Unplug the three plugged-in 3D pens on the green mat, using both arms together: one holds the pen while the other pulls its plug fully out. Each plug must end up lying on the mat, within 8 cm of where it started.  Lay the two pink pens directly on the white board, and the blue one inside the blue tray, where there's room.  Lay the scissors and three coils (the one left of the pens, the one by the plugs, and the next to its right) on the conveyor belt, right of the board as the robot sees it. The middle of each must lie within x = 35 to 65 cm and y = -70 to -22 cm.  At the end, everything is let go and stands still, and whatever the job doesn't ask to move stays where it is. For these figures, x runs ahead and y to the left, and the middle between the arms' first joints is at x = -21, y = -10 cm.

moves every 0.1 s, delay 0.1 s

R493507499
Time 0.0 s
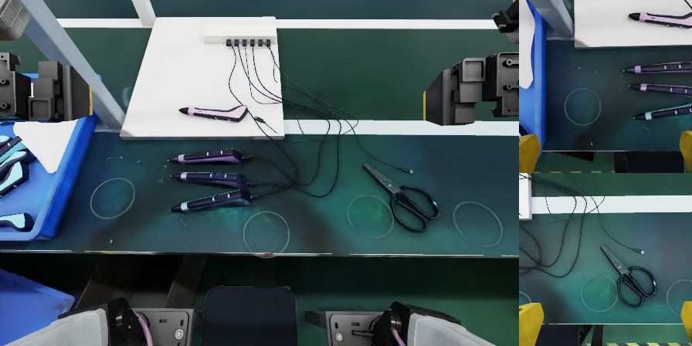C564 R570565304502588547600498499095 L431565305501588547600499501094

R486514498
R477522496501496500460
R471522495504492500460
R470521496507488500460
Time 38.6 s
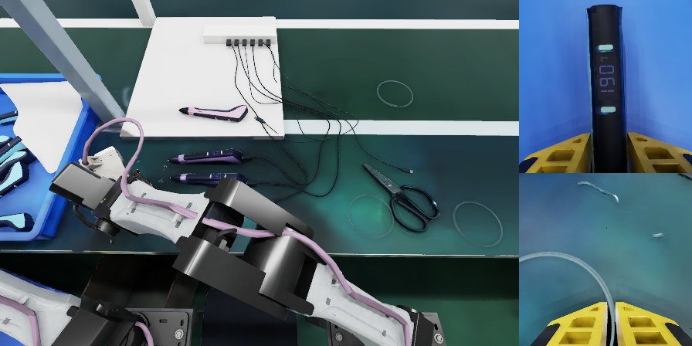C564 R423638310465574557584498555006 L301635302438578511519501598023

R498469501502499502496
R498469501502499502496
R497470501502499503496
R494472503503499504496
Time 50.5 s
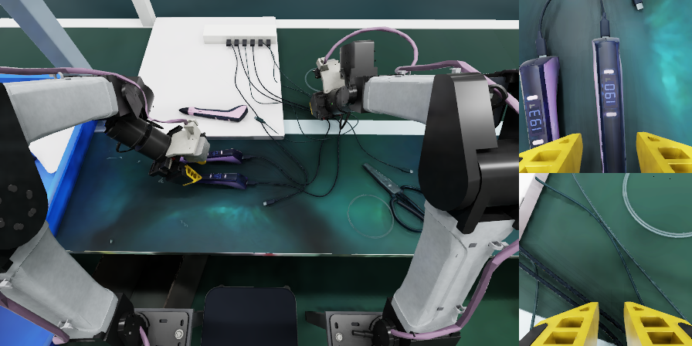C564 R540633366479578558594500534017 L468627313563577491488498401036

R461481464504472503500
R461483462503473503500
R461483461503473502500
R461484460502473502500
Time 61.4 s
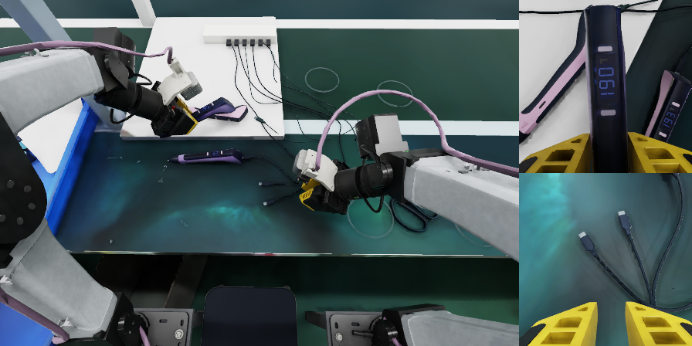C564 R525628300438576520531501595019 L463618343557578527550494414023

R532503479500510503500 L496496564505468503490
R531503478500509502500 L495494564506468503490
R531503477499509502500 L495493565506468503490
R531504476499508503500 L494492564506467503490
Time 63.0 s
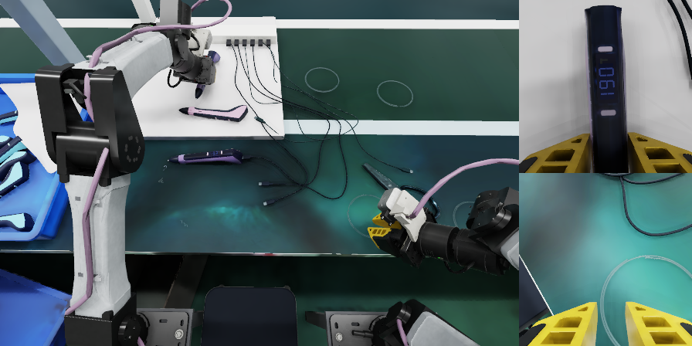C564 R557628283444572542559498581019 L463630390515582555598496479023

R498499499498500503500 L499497518508496503490
R497500499498500503500 L499499517507496503490
R498500499 L499501517507496503490
L499503517507496503490
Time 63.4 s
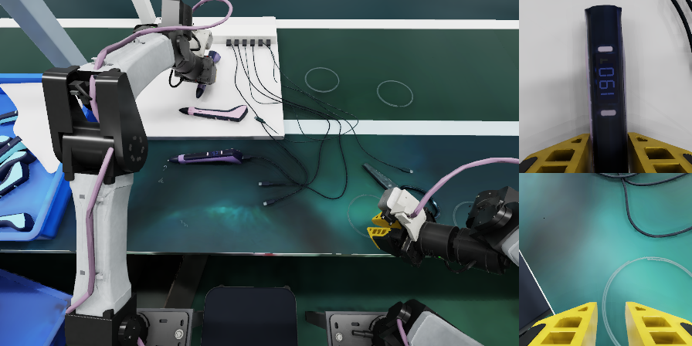C564 R557628282443571541559500581019 L463631392515582556598496479023

L499504515506496503490
L499503514506496502490
L499503513506496503490
L499503512506496503490
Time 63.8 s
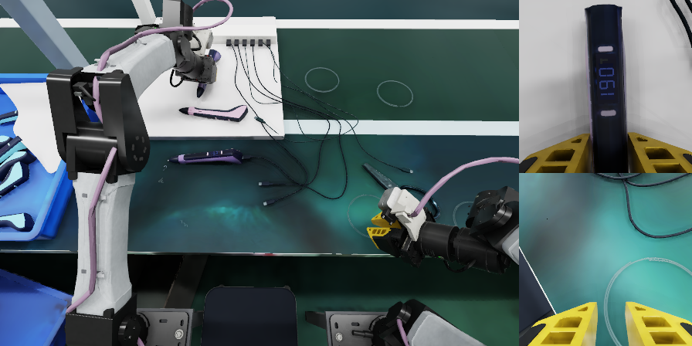C564 R557628282442571541559501581019 L463631393515581557598496479023

L498502512506496503490
L498503512506496503490
L499502512506496503490
L499502510505497502490
L499501508504498501490
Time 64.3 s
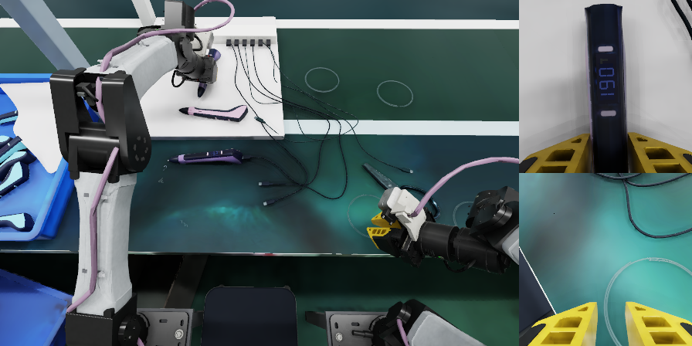C564 R557628282442571541559501581019 L463632394513580559598498480023

L498500505
L498499503
L499499501
L499498500
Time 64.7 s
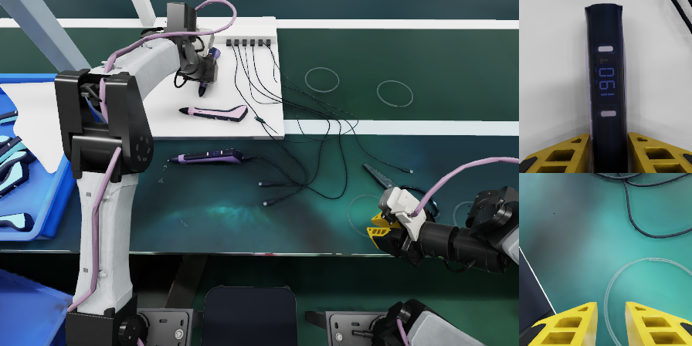C564 R557628282442571541559501581019 L463633396512579561598499482023

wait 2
R497511499 L500499500500500500515
R493521498 L500499500500500500515
R493529498 L500499500500500500513
R495531499
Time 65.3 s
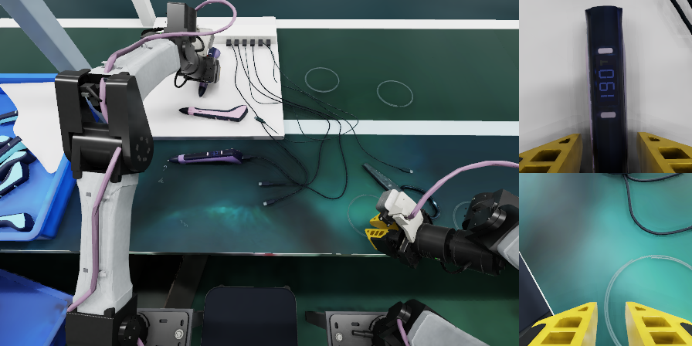C564 R556631282442571541559502581019 L463632396512578561598500482036

R499525503
R501519504502500497500
R501512504503500497500
R500509503
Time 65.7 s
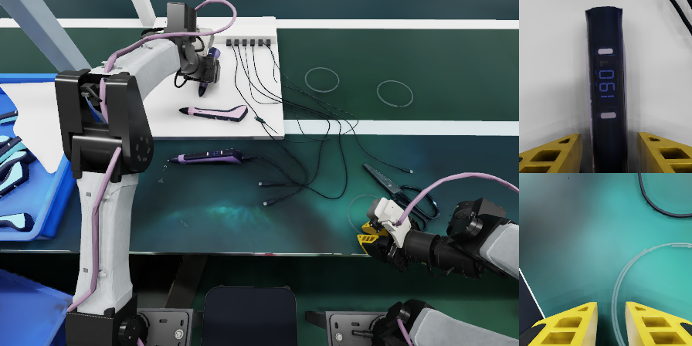C564 R555638281442571540559503581019 L463632396512578561598500482036

R499507500
R498506498
R498506497
R498506496
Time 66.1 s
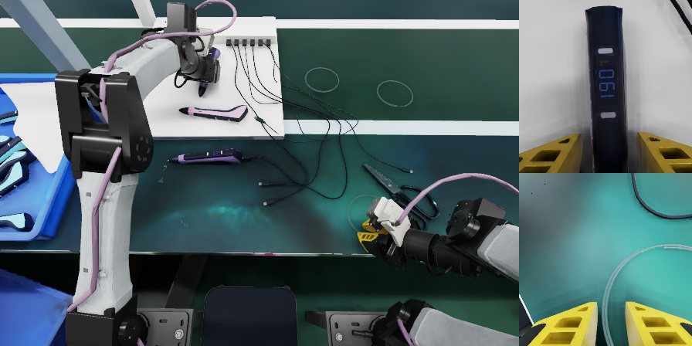C564 R556639283443570542559500580019 L463633396512578561598500482036

R498506496498499499482
R498506496497499499482
R499506496497499499494 L500498500
R499506495497500499500 L500498501
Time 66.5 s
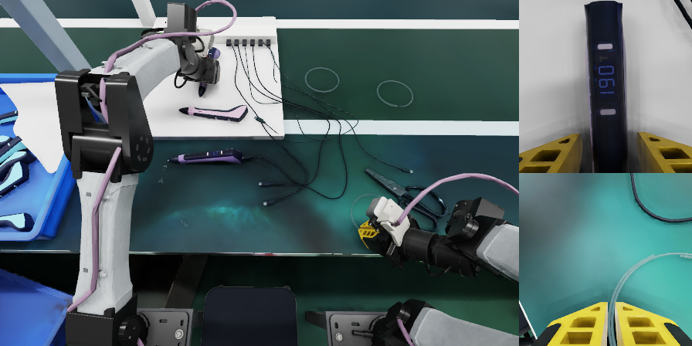C564 R555639283442569543559499581005 L463633396512579561598499482036

R499506495497500499500 L500498501
R499506495496500499500 L500498501
R499506495496500499497 L500497501
R499506494496500499497 L500498501
R499498494497500499497 L500498501
R499491494497500499497 L500498501
R499491494497500499497 L500498501
R499486497 L500498501
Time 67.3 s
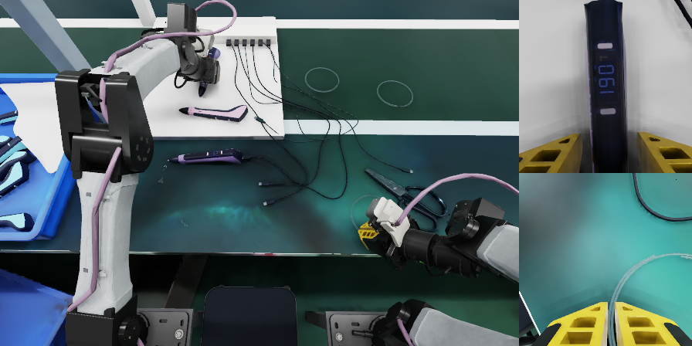C564 R555638282442570542559500581005 L463633396512579561598499482036

R501484499 L500498501
R501482501 L500498501
R501483501
R501486500
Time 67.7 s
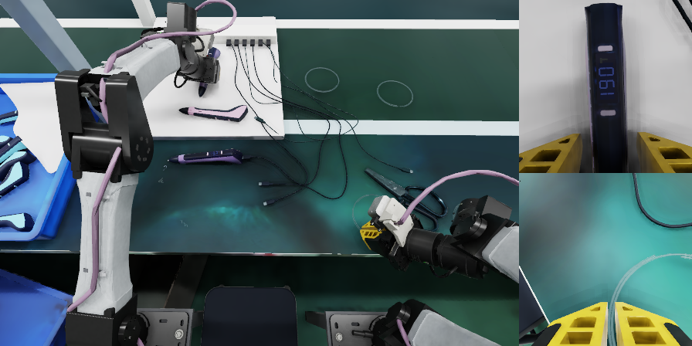C564 R555635282443570542559501581005 L463632396512578561598500482036

R501487500
R501486501
R501485501
R502487501
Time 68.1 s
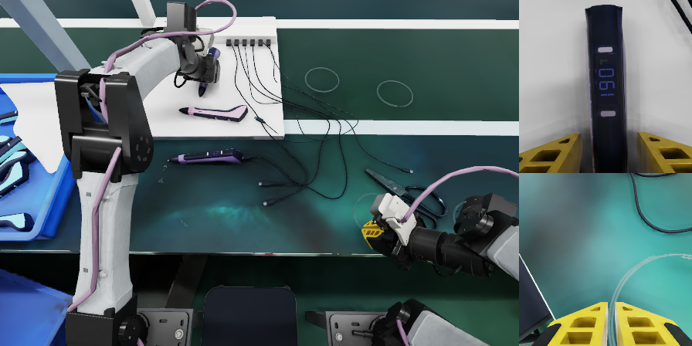C564 R555632282442570541559502581005 L463632396512578561598500482036

R501490501
R501493501
R502493502
R502493502
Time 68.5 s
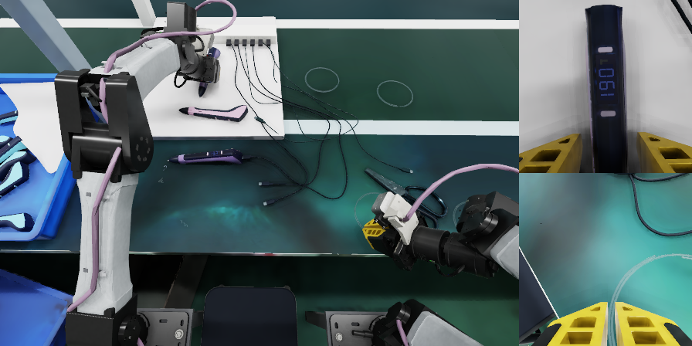C564 R554631281442570541559502581005 L463632396512578561598500482036

R502493502
R502495502
R501497501
hold
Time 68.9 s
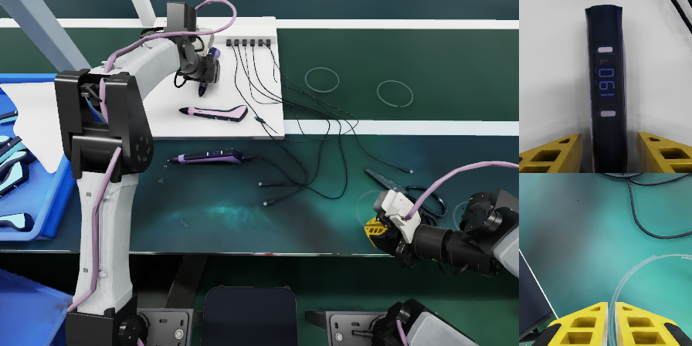C564 R555630282443571541559501581005 L463632396512578561598500482036

hold
hold
hold
R506500509 L499491495
R511500518 L499482491
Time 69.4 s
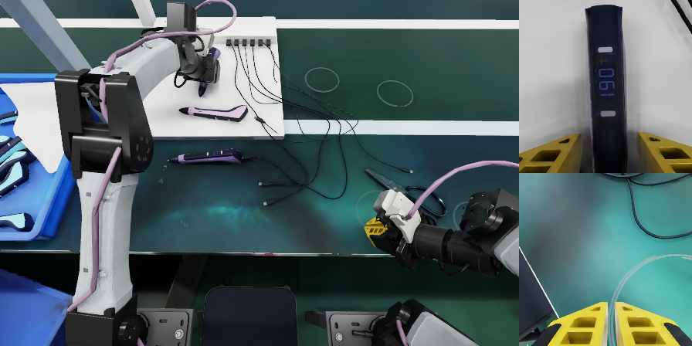C564 R555629282443571541559501581005 L463632396512578561598500482036

R518500529500503500497 L499474481
R522501536500507499497 L499464473
R525501539501511499497 L499458467502507500500
R526501541501513499497 L500457467504514499500
